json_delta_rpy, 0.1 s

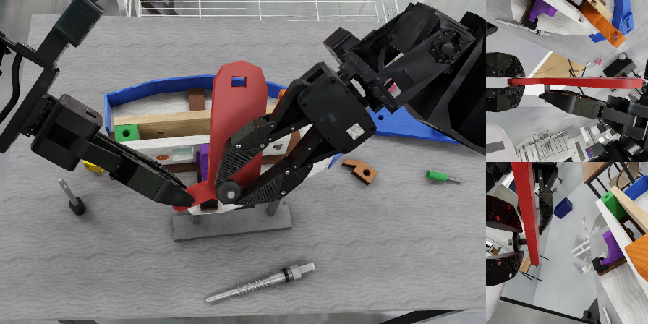R 355 -42 337, -41 74 -54, -48 -68 -56, 28. L 355 13 316, -37 -82 -45, -62 -14 77, 9. Camera 153 3 867, 40 -10 -91, -6 -99 8

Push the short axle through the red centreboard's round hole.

{"right": {"position": {"x": 0.9, "y": 0.2, "z": -1.2}, "grip": 0.24}, "left": {"grip": 0.00}}
